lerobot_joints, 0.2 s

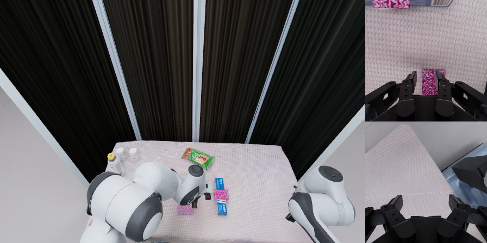R joints 18 -56 -50 -158 -42 109 80, 271 -434 246, 0 0 -100, -82 57 0, 81. L joints -10 12 -23 -146 10 155 3, 369 -4 65, -2 0 -100, -100 -1 2, 34. Camera -64 29 1151, 70 3 -72, 3 -100 -2
{"right_j1.pos": 18.0, "right_j2.pos": -55.8, "right_j3.pos": -50.4, "right_j4.pos": -158.3, "right_j5.pos": -42.4, "right_j6.pos": 109.1, "right_j7.pos": 80.4, "right_grip.pos": 95, "left_j1.pos": -9.6, "left_j2.pos": 11.8, "left_j3.pos": -23.0, "left_j4.pos": -146.2, "left_j5.pos": 10.1, "left_j6.pos": 155.4, "left_j7.pos": 3.1, "left_grip.pos": 39}

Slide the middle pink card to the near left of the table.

{"right_j1.pos": 18.0, "right_j2.pos": -55.8, "right_j3.pos": -50.4, "right_j4.pos": -158.3, "right_j5.pos": -42.4, "right_j6.pos": 109.1, "right_j7.pos": 80.4, "right_grip.pos": 95, "left_j1.pos": -8.0, "left_j2.pos": 9.9, "left_j3.pos": -21.8, "left_j4.pos": -152.1, "left_j5.pos": 10.9, "left_j6.pos": 160.7, "left_j7.pos": 5.2, "left_grip.pos": 40}
